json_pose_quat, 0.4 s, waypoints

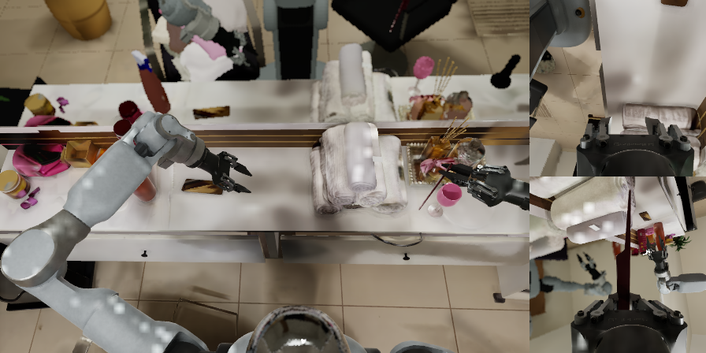R 408 -323 375, 48 86 -20, -86 50 11, 17. L 470 132 184, -6 -64 -77, 100 0 -8, 52. Camera 5 2 1155, 45 8 -89, 3 -100 -7
{"right": {"position": [0.408, -0.323, 0.375], "rotation": [0.527, -0.353, 0.689, 0.351], "gripper": 0.017}, "left": {"position": [0.470, 0.132, 0.184], "rotation": [0.215, 0.656, 0.674, -0.265], "gripper": 0.052}}

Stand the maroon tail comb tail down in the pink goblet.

{"right": {"position": [0.464, -0.418, 0.347], "rotation": [0.541, -0.312, 0.742, 0.242], "gripper": 0.000}, "left": {"position": [0.513, 0.213, 0.121], "rotation": [0.091, 0.716, 0.684, -0.109], "gripper": 0.059}}
